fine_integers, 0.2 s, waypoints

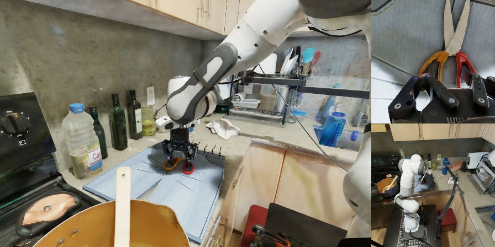R 538 -164 24, 0 1 -100, -97 -26 0, 61. Camera 201 372 432, 47 -81 -34, -86 -51 1
53835,-16439,2427,-24868,19100,52,6148

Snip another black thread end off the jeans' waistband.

54408,-17506,2543,-24838,19202,-30,6231
